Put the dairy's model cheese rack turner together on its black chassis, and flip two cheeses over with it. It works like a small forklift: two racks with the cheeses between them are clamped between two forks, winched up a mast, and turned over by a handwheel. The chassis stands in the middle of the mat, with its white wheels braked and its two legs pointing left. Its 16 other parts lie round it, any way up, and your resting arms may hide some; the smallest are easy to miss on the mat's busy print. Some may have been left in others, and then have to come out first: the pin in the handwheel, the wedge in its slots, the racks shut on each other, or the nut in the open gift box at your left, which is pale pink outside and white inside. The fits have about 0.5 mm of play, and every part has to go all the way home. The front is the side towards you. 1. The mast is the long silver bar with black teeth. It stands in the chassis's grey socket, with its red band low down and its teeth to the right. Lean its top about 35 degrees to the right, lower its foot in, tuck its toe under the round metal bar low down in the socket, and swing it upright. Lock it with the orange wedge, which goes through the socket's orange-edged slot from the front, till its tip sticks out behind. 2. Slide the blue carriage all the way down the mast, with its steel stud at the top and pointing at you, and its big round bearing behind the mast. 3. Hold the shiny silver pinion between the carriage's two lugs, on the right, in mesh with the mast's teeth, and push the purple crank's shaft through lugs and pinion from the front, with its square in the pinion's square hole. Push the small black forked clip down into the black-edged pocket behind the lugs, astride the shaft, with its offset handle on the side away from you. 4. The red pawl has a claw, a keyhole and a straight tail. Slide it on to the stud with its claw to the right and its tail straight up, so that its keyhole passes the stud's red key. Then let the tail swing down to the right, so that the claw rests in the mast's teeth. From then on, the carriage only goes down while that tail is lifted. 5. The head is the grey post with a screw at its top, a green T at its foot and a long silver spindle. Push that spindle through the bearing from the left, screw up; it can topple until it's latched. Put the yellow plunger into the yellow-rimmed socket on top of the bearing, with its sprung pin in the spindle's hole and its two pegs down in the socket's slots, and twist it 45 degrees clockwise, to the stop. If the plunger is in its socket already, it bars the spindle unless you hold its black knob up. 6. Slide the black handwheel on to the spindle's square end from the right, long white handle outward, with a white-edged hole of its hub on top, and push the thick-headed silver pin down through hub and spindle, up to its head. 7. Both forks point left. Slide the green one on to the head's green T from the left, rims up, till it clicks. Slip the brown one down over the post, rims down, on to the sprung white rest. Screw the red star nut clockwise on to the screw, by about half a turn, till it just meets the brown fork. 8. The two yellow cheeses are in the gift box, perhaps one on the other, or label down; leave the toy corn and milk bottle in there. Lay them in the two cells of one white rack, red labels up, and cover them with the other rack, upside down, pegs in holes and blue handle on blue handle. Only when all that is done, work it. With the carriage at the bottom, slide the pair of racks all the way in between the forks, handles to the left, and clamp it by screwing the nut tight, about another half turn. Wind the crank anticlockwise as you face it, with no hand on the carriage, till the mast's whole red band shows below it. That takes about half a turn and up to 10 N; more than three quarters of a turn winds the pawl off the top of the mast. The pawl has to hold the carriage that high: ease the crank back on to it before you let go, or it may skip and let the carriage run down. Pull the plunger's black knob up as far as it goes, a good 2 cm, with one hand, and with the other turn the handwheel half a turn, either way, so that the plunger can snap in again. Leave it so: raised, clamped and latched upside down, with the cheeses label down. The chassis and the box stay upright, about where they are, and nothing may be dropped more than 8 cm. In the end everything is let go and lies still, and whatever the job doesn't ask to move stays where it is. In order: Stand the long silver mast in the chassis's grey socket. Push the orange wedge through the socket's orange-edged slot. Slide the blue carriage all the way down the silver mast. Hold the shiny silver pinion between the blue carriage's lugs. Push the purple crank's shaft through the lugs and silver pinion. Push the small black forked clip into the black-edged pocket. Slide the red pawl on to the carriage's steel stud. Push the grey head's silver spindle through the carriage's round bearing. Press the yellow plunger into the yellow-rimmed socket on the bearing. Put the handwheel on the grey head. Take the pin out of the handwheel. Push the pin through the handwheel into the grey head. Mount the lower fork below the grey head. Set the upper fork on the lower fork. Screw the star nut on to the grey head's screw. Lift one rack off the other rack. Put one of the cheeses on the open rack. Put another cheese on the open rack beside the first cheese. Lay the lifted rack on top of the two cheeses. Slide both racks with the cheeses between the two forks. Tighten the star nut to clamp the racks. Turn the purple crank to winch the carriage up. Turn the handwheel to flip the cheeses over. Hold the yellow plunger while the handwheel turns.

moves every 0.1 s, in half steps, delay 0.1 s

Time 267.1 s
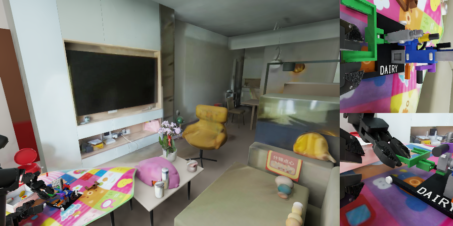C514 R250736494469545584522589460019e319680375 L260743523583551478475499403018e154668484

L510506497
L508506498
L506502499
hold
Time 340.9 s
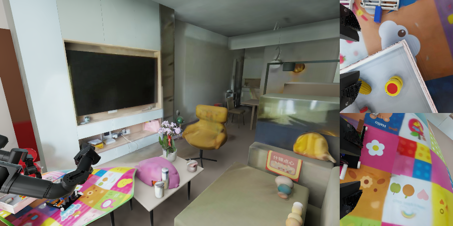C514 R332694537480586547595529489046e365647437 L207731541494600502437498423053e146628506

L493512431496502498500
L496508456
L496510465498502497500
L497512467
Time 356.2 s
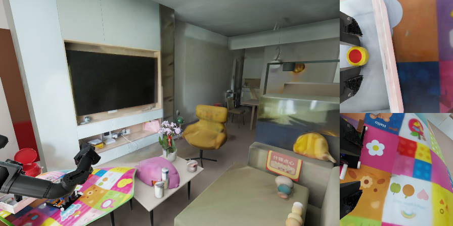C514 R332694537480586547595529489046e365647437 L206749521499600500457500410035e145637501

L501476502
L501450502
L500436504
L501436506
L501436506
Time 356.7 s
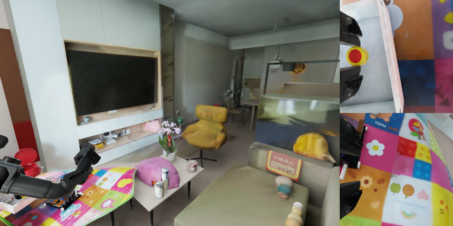C514 R332694537480586547595529489046e365647437 L206739521498600499457499410035e143634500

L501436506
L500462504
L500486504
hold
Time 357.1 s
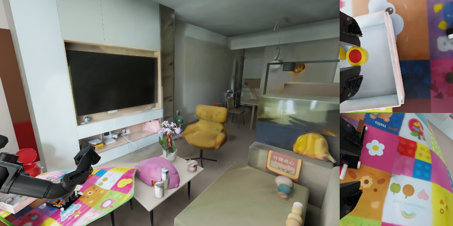C514 R332694537480586547595529489046e365647437 L207731521499600500457499410035e141630500

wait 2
L511494528495512496490
L524490555490522494490
L520490564494518494490
L527494563494520494490
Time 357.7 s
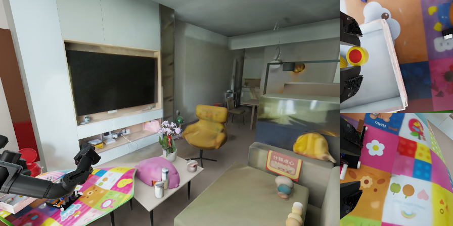C514 R332694537480586547595529489046e365647437 L210730529502600495447497415035e142630501

L529498564493524495490
L529496567495520496490
L527502563496520498490
L530508566498522497490
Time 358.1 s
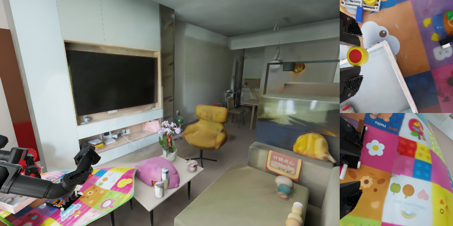C514 R332694537480586547595529489046e365647437 L216730540503599489433494426035e148631506

L531510567499522498490
L529512567502522499490
L531516567504522500490e547530526
L528520565504520500490e552532526
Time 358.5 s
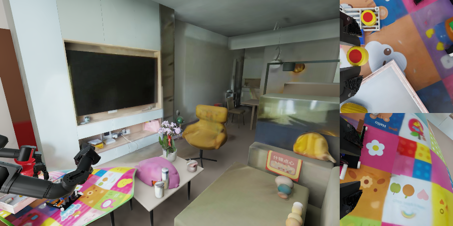C514 R332694537480586547595529489046e365647437 L221732554502599490422495438035e157635513

L531528558506518499490
L525530557508516502490
L523526549508516502490
L518518536505512502490
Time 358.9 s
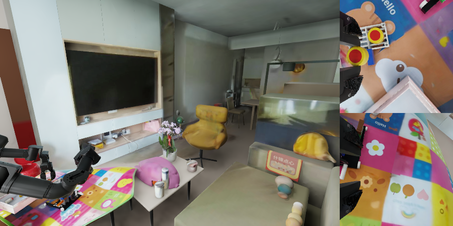C514 R332694537480586547595529489046e365647437 L227738566501600494414498448035e166640517

L512518525505508502490
L512520521504506500490
L509520516503504501490
L506516515503504501490
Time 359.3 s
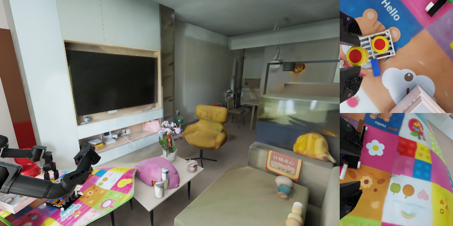C514 R332694537480586547595529489046e365647437 L229741570500600497412498452035e172641519

L506512510
L505510509503502501490
L505508509
L506508506502504499490
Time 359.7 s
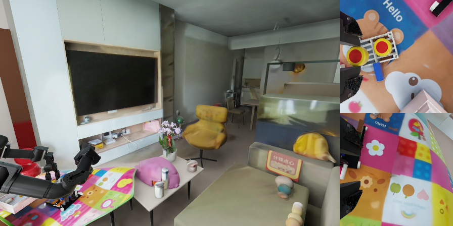C514 R332694537480586547595529489046e365647437 L230743572499600499412499453035e175642520

L504508507
L504508507
L505506504
hold
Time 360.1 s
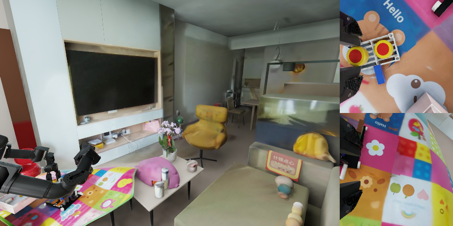C514 R332694537480586547595529489046e365647437 L230745574500600499411499455035e176643520

hold
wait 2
L500508500503502501490
L498514501
L498516497
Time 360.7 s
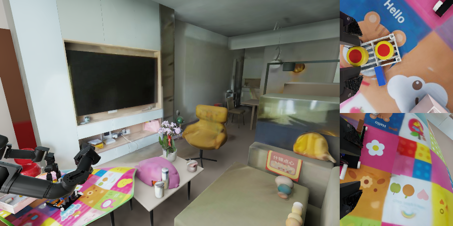C514 R332694537480586547595529489046e365647437 L230746574500600501411500455035e177643520

L498512497
L499512498
L501512497
L500514496
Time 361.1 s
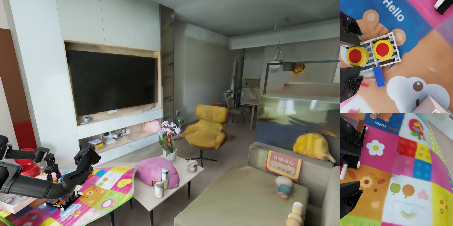C514 R332694537480586547595529489046e365647437 L230748574499600501411500455035e178644520

L498514497
L499510498
L499506498
L501504497
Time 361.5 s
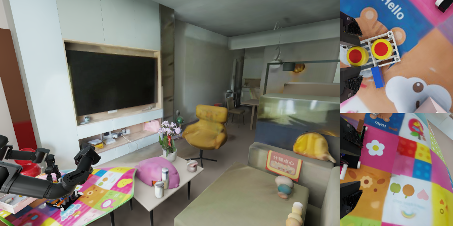C514 R332694537480586547595529489046e365647437 L230750574499600501411500455035e178645520

L499502498
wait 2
L499502498500500500514
L499502498500500500514
L499502498500500500512
L500500500500500500506
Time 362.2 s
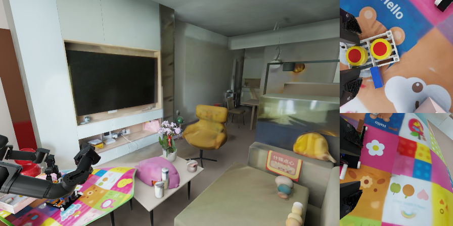C514 R332694537480586547595529489046e365647437 L230750574499600501410500455046e178645520

hold
hold
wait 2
L500484500
L500470500
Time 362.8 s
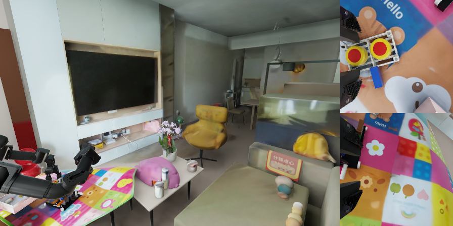C514 R332694537480586547595529489046e365647437 L230749573499600500410499456048e178644520

L500460504
L502458503
L502474503
L502490503
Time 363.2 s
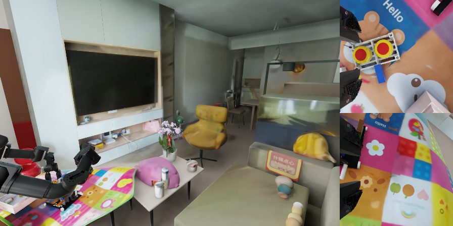C514 R332694537480586547595529489046e365647437 L230743573499600501410500456048e175642520

hold
hold
L471498510497488499524
L446498519495478496524
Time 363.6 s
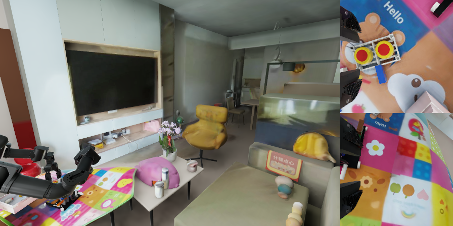C514 R332694537480586547595529489046e365647437 L229742574500600500411500454052e174642520

L435500523496476498519
L463502512497486499508
L476502507496490498500
L473502509496488498500
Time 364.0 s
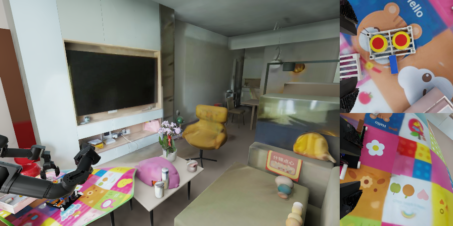C514 R332694537480586547595529489046e365647437 L220742577502600497418500443072e171641519

L469502511497488499500
L476500507497492499500
L482500505497494499500
L482502505497494499500
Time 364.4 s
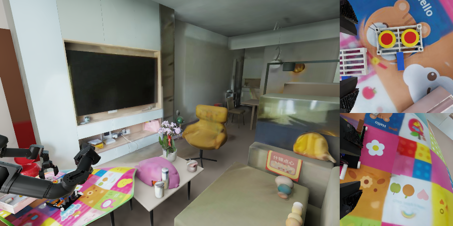C514 R332694537480586547595529489046e365647437 L215742579503600496422499438072e170641518

L486502503499494498500
L489502501
L489502501500496500500
L490500503497496499500
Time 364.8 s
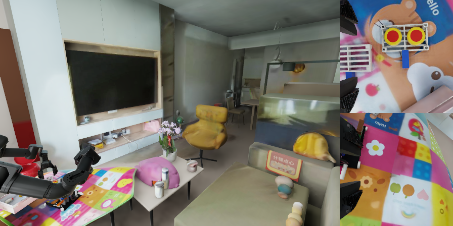C514 R332694537480586547595529489046e365647437 L213742580504600495424500435072e170641518

L489500504497496499500
L495500503
L502500499
hold
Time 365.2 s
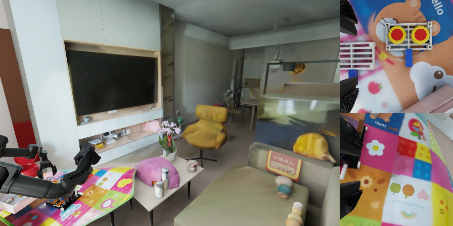C514 R332694537480586547595529489046e365647437 L211742580504600494425499434072e170642518

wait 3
L503516498
L502532496
L502536495
L498534497
L499532498
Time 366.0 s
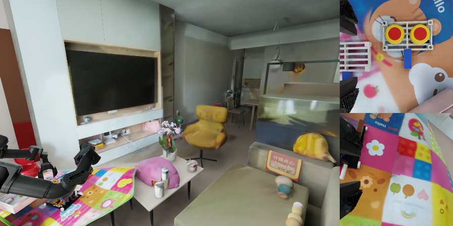C514 R332694537480586547595529489046e365647437 L212748580504600494425499434072e173644518

L500532496
L498518497500500500460
L499508498500500500460
L498502501500500500460
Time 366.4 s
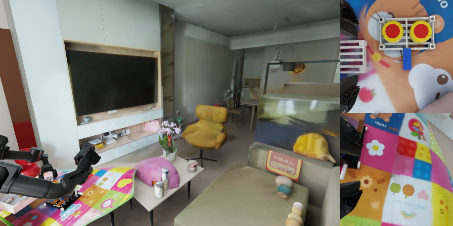C514 R332694537480586547595529489046e365647437 L212752579504600494425499434055e175645519

L497502499500500500460
L497502499501500502460
L497502499501500502460
L497482499
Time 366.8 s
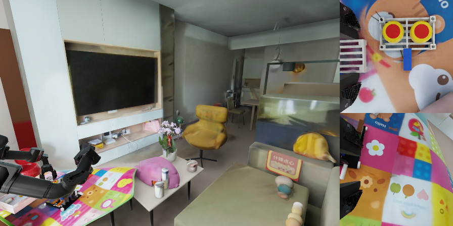C514 R332694537480586547595529489046e365647437 L212752580504600494425499434056e174645518

L497462499
L500448504
L503446505
L503466505
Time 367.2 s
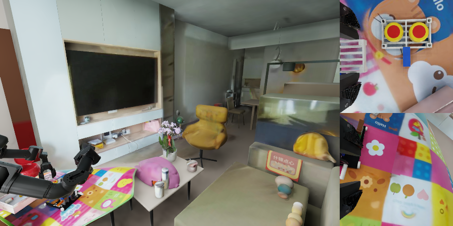C514 R332694537480586547595529489046e365647437 L211744579503600494425499434056e170642518

L503486505
L503496501
L503496501
hold
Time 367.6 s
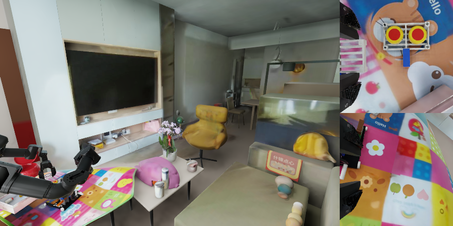C514 R332694537480586547595529489046e365647437 L212742579504600494425499434056e169641518

hold
hold
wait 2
L524500486
L550500471503500501490
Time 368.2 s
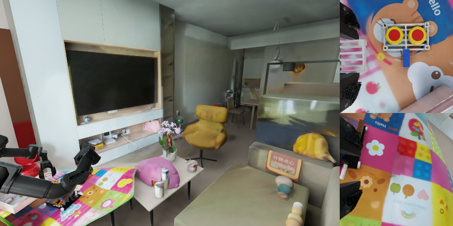C514 R332694537480586547595529489046e365647437 L213742579503600495426499433056e169641518

L553502468
L549504465502504503490
L554504465
L554504465501504502490
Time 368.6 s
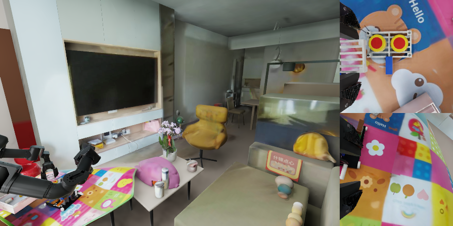C514 R332694537480586547595529489046e365647437 L225741573502600497425500434056e169642518

L543506471
L538506474502502503490
L540506473
L533506477e510518497
